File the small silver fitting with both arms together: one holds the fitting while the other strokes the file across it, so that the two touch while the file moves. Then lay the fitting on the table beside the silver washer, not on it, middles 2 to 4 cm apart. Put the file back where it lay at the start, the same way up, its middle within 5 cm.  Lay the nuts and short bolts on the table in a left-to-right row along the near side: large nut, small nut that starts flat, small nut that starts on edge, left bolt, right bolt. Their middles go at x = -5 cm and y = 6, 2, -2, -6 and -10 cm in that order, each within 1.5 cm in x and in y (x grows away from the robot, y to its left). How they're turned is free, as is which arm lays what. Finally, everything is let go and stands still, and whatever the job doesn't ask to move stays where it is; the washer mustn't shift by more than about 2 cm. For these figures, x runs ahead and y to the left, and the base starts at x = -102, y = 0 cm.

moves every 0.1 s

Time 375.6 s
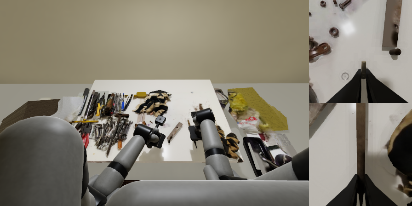C545 R551680359491597522599507510009e546604274 L504679356525588540589496454007e460605267

R500506501501505497491 L500508497495494503494
R501505501501505497491 L498508497495494504494
R504506501501507495491 L496510497493491506494
R503507500501507495491 L497510496492490506494
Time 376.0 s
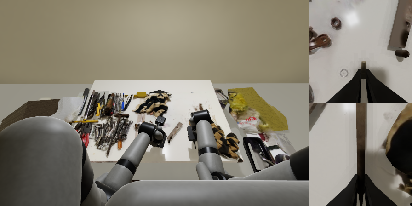C545 R551682359499597523600501503009e541603275 L503682356516592536593498464007e467605269

R500506500501504498491 L500506498494494504494
R501505501 L499506499496496504494e519502501
R504505500 L496507498498498503494e514503498
R504504500 L501505497
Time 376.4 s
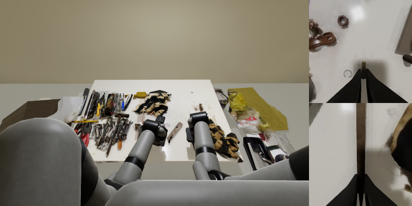C545 R550684359500597523600500501009e539603275 L502683356510594533595501469007e473606271

R504502502 L502506494
R504501501 L500504497
R504501501 L499503498
R504501501 L500502499
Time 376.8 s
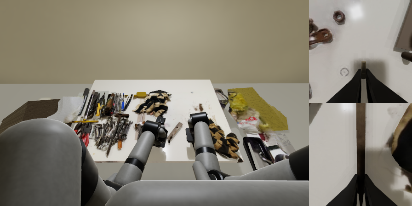C545 R550684359500597523600500501009e539603275 L503683355511594532595500469007e473606270

R504501501 L500503499
R503501501 L500502499
R502501501
hold
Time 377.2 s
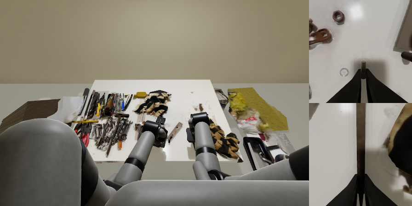C545 R551685359500597524600500500009e539603275 L503684355511594532595500469007e473606270

hold
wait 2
R500500500500500500514 L499501500500500500514
R500500500500500500510 L500501500500500500513
R500500500500500500509 L500501500500500501511
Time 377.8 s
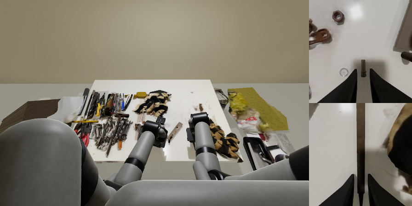C545 R551685359500597524600500500018e539603275 L503684355511594532595500469018e473606270

hold
hold
hold
R499495499 L500495500
R500490499 L499489500
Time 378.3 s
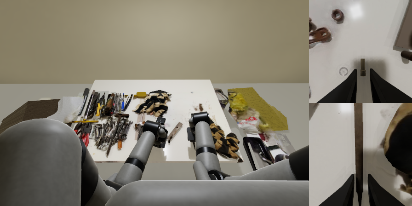C545 R552683359501597524600500499018e539603275 L503683355510594532595500469018e473606270

R501478502503498501500 L499488501501503499509
R503471503506497501500 L499491501502507499509
R506479500505498500500 L498497497501506499506
R510481498504498500500 L496495500502506499500e489501496
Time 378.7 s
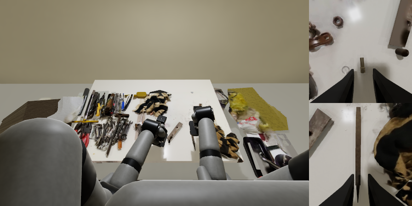C545 R553672362499595532600501502018e542605271 L503679355514593534593500462026e469606269

R513477498504497500500 L498492503502507497500
R517472501505497500500 L496493503502507499500
R521475501505497500500 L494496504502506499500
R523478500505497500500 L496495506503507498500
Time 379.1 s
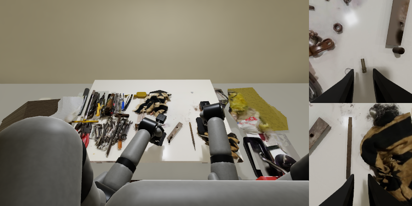C545 R560661362498592539600500506018e549608266 L503677357519592534589499454026e465605269

R523480500505498500500 L496495506503506499500
R513488500503498501500 L496497503501504500500
R511494499503498501500 L499498503501504499500
R513495498503498501500 L499498503502505498500
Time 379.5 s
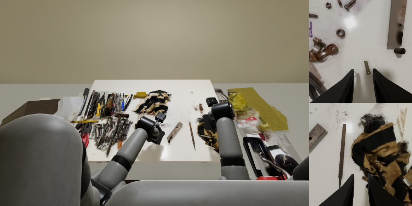C545 R566655363496590544600500509018e555609264 L502676358522591536586499449026e461604270

R515494499504499501500 L498499502502505499500
R510497498503498501500e502503492 L497500501501504499500
R507498498502498501500 L500498502501503499500
R507498498 L499498502
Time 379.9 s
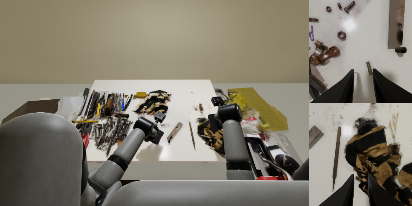C545 R570653363494588547599501511018e557610261 L501676359524590536584499445026e459603270

R506498500503499500500 L500499501501504499500
R507498500505498501500 L500499501502506498500
R507499498505498501500 L497499502502506499500
R505501497504498501500 L497500501502505499500
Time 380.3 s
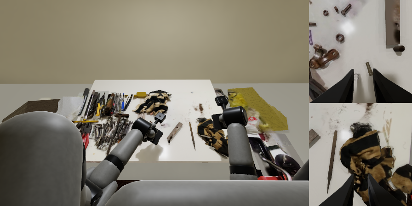C545 R573652363494585553599499512018e557611259 L501675359528589536580499440026e456602271

R501502498502498501500 L499499501501503500500
R500502498 L498500500
R498501499
R498501499
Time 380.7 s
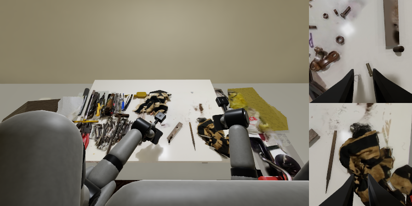C545 R574652363494584553599499513018e557611258 L501675359529589536579499439026e455602271

R498501499
R498501499
R499502499
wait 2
B506499500
B510499500
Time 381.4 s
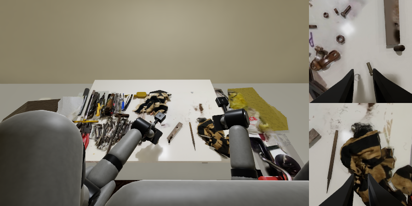C545 R573652363493584553599500514018e557611258 L501675359529589536579499439026e455601271

B515499500
B518499500
B518499500
B518499500
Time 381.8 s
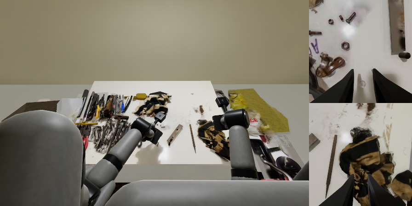C546 R579654360494584554599500512018e562613255 L507677357529589536578499437026e459603270

B518498500
B518498500
B518498500
B519498500
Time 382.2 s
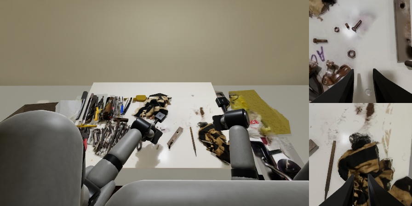C546 R573652361493584553599500513018e556610256 L500674358529589536578499438026e454601270

B518499500
B519499500
B518498500
B518498500
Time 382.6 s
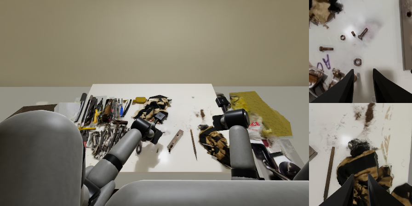C546 R575656368493584553599500513018e559614262 L503678364529589536579499439026e457605276

B514499500
B509499500
hold
hold
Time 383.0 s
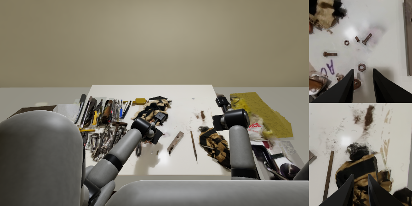C547 R572654361492584553599500514018e557612255 L500677357529589536579499439026e454603268

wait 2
L500509501500498500500
L500516502500496500500
L501520502500495500500
L503517502501495500500
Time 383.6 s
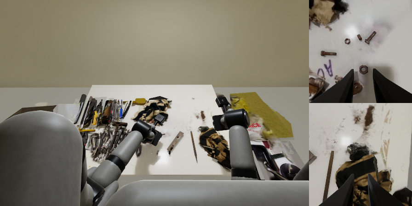C547 R572654361492584553599500514018e557612255 L499682357527589537581500442026e457604269

L502513502501496500500
L501509501
L500505501
L500504501
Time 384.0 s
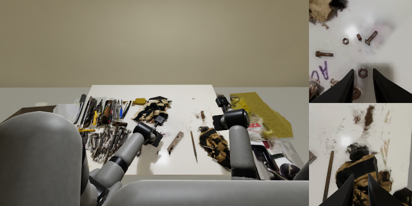C547 R572654361492584553599500514018e557612255 L500684358527589538582499443026e459604269

L500503501
L499504500
L499502501500499500474
L499503501500499500474
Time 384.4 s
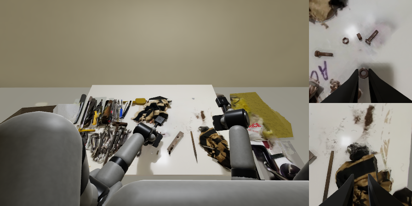C547 R572654361492584553599500514018e557612255 L500685358527589538582499443013e459604269

L500502501500499500486
L500502500500499500488
L500502499500499501488
L500502500500499500488
L500497500
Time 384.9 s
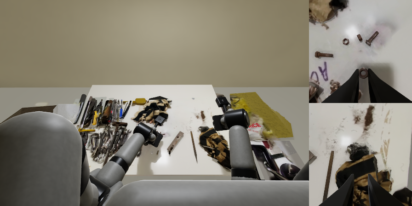C547 R572654361492584553599500514018e557612255 L500685358527589538583499444013e459604269

L499493500
L499486500
L500481500
L499488498
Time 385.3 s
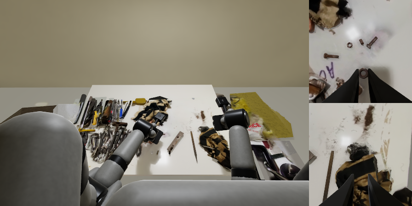C547 R572654361492584553599500514018e557612255 L500679359526588539583500444013e458604269

L499497498
L499502497
L500503496
L500502497
L500502497
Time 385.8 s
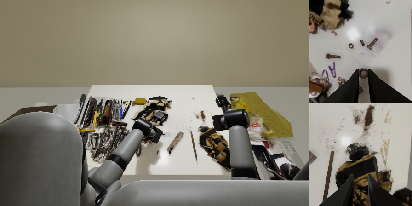C547 R572654361492584553599500514018e557612255 L499678359526588539583500445013e458604268

L500502497
L500502498
hold
hold
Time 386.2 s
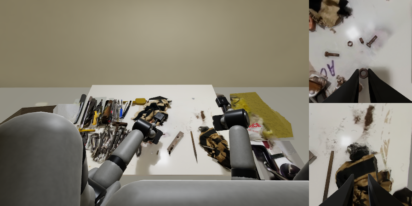C547 R572654361492584553599500514018e557612255 L499679358526588538583499445013e457605268

hold
L499496494
L496493487
L493493475
L489496466
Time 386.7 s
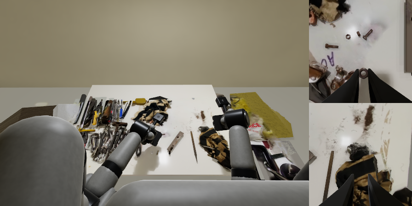C547 R572654361492584553599500514018e557612255 L498675352527588539583500445013e454606262

L490499465
L490502465
L489502465
L489504465
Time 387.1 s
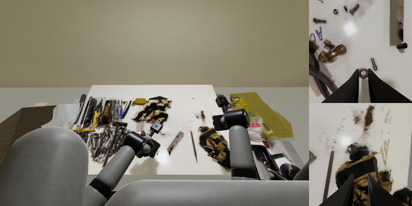C547 R572654361492584553599500514018e557612255 L495675338527588538583499444013e448607250

L487511466
L488513468
L492511478
L495513486
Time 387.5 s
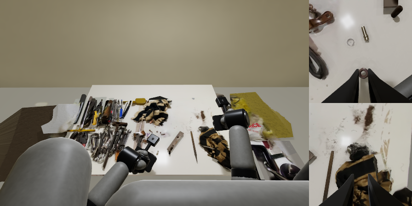C547 R572654361492584553599500514018e557612255 L492679326527589537583498444013e444606240

L496515492
L496511496
L496511495
L497508501
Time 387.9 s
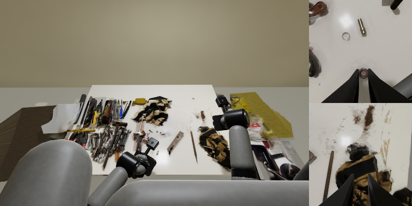C547 R572654361492584553599500514018e557612255 L492683324528589537583497444013e444607239

L497507503
L497504503
L499501504502500501514
L499500504502500501514
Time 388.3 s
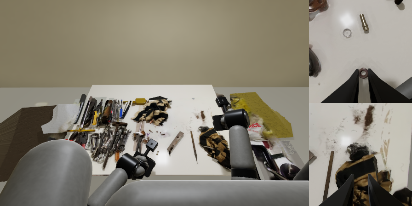C547 R572654361492584553599500514018e557612255 L491685324527589537583498444018e444607239

L498500504501500501513
L498500503
L499500503
L500500503
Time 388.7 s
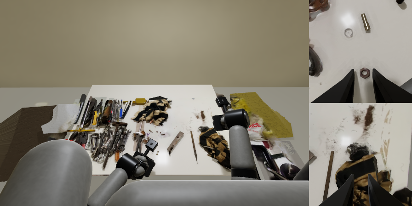C547 R572654361492584553599500514018e557612255 L490685324526589538583499444025e444607239

L500500502
L500496501
L500492500
L501486501
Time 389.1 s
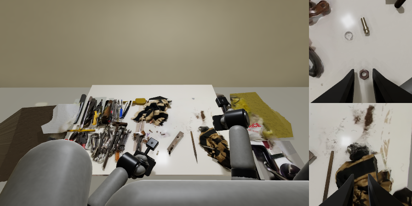C547 R572654361492584553599500514018e557612255 L491683325526589538583499444025e444607239

L502482503
L499489502
L499496500
L498500499
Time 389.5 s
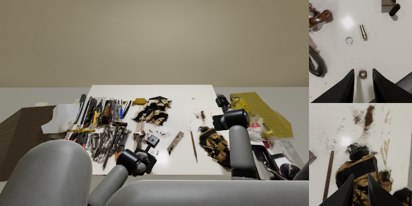C547 R572654361492584553599500514018e557612255 L492679325527588538583499444025e444606239

L498501499
L498501499
L498501499
L498501500
hold
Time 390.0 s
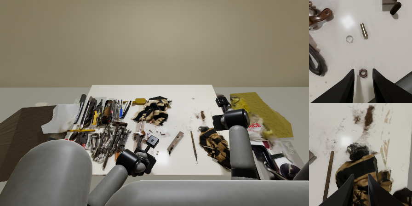C547 R572654361492584553599500514018e557612255 L492679325527589538583499444025e444606239

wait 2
L502493511500498500495
L504487522500496500495
L508485535502496499500
L511489539502496499500
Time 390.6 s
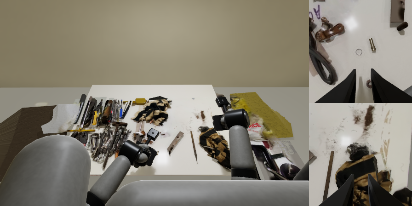C547 R572654361492584553599500514018e557612255 L492676334524589539585500448020e447607245

L510493538500497500500
L509493528
L509495530501498499500
L510501532501498499500
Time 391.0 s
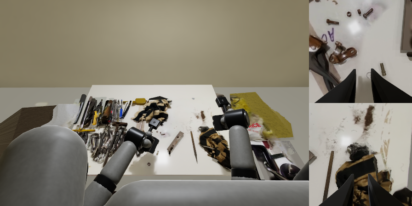C547 R572654361492584553599500514018e557612255 L494675345522589540588500452020e452608255

L512502536500497499500
L512496531
L512498531502499498500
L510506530501499499500
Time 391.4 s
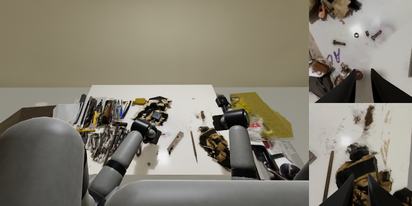C547 R572654361492584553599500514018e557612255 L496676357520589540589500455020e459606265

L510507528500498499500
L512501526
L510500521
L507504515501500499500
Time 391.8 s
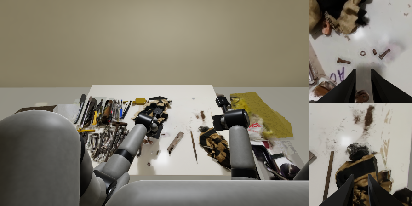C547 R572654361492584553599500514018e557612255 L498678365520589541590500457020e464604273

L506505511501499499500
L507505508
L506504508501499500500
L505504508
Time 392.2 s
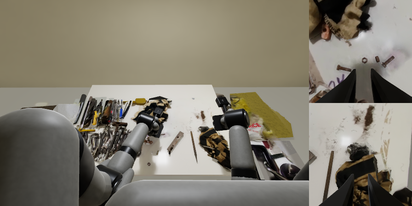C547 R572654361492584553599500514018e557612255 L499681367519589541591500459020e467603276

L505503508
L504503509
L504502507501499500500
L504500505
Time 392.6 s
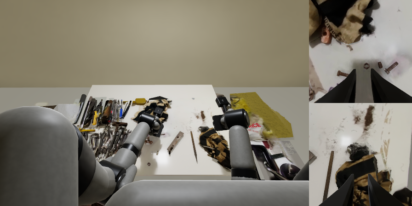C547 R572654361492584553599500514018e557612255 L499682369518589541592500460020e469601278

L504499503
L502500502
L502500502
L501500502
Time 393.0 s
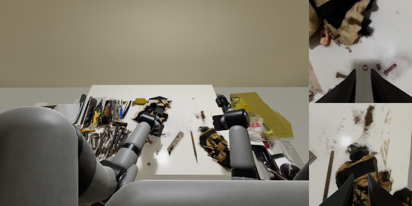C547 R572654361492584553599500514018e557612255 L500682370518589542592500460020e470601278

L502500502
L501500501
hold
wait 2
L502505500500499500500
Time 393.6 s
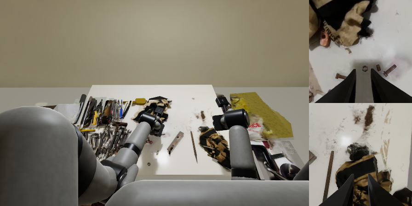C547 R572654361492584553599500514018e557612255 L500682370518589542592500460020e470601278

L503509501500498500500
L503509500
L502506501500498500500
L500502502
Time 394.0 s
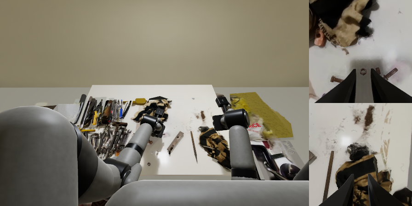C547 R572654361492584553599500514018e557612255 L501685370517589542593500462020e472601279

L500502501
L500502501
L500503500
L499502501
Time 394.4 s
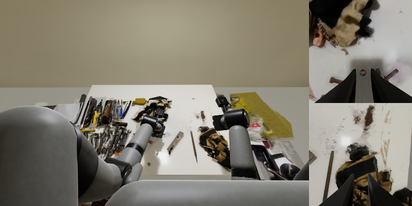C547 R572654361492584553599500514018e557612255 L501686370517589543593500462020e473601280

hold
L500501501500500500480
L500501500500500500480
L499501500500500500492
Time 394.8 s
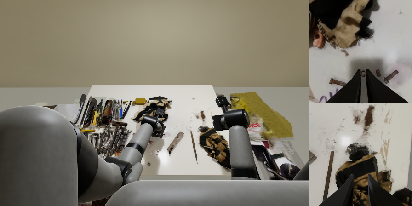C547 R572654361492584553599500514018e557612255 L501686371517589543593500462007e473601280

L499501500500500500493
L499501500500500500493
L500501500500500500493
L500497500
L499492499
L501485499
L500483498
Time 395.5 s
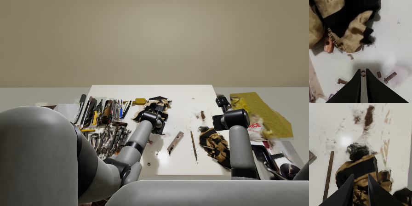C547 R572654361492584553599500514018e557612255 L501680372517588544593501463007e472601279

L501493495
L500501495
L501504494
L501504495
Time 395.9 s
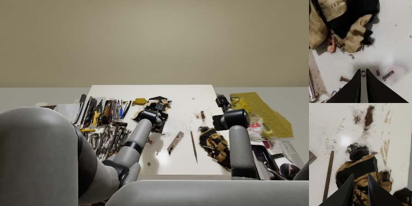C547 R572654361492584553599500514018e557612255 L501678372517588544593501463007e471601278

L502504495
L502503496
L501503497
L500503497
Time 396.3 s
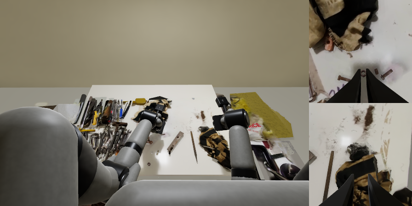C547 R572654361492584553599500514018e557612255 L501679372517588544593500463007e471602278

hold
hold
hold
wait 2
L500496494500501500493
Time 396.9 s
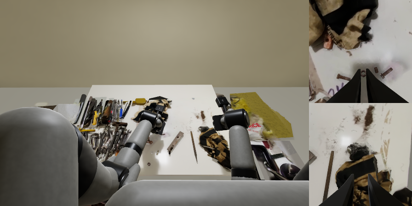C547 R572654361492584553599500514018e557612255 L501679371517589543593500463007e470602277

L500493486500502500493
L499495474500503500493
L497499463
L496501463499502500493
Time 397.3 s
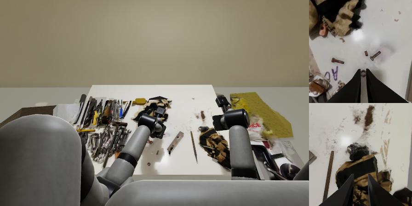C547 R572654361492584553599500514018e557612255 L502675361519588543591500459007e465606268

L497502463
L496501464499502500493
L498502463
L498506462499502501493
